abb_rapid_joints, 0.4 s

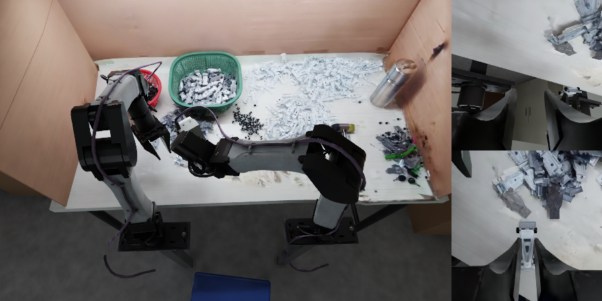R joints 67 99 63 -17 23 26, 209 114 84, 57 36 -74, 54 -84 1, 15. L joints 5 105 76 -77 8 -28, 240 225 96, -25 -16 -95, 56 -83 -1, 34. Camera -170 23 858, 47 0 -88, -3 -100 -2
T_ROB_R: MoveAbsJ [67.0,99.2,62.9,-16.6,22.6,26.5], vmax, fine, tool0;
T_ROB_R: g_MoveTo 14.5;
T_ROB_L: MoveAbsJ [4.7,104.6,76.0,-76.7,8.0,-28.5], vmax, fine, tool0;
T_ROB_L: g_MoveTo 34.1;

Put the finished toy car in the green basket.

T_ROB_R: MoveAbsJ [53.7,101.3,75.9,-23.8,14.2,14.5], vmax, fine, tool0;
T_ROB_R: g_MoveTo 0.0;
T_ROB_L: MoveAbsJ [4.7,104.6,75.9,-76.3,8.3,-28.6], vmax, fine, tool0;
T_ROB_L: g_MoveTo 34.7;
